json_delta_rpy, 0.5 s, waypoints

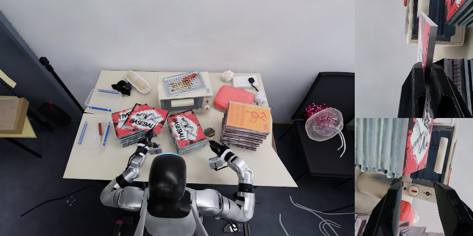R 277 -180 147, 69 63 -35, 26 24 94, 31. L 328 110 172, 95 -32 -7, -9 -4 -100, 5. Camera -113 -44 1037, 51 3 -86, 4 -100 -2

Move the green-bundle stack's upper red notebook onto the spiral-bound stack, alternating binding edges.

{"right": {"rotation": {"roll": 0.1, "pitch": -0.1, "yaw": 0.0}, "grip": 0.39}, "left": {"position": {"x": 29.3, "y": 32.4, "z": 0.5}, "rotation": {"roll": 2.6, "pitch": 2.0, "yaw": 23.7}, "grip": 0.00}}
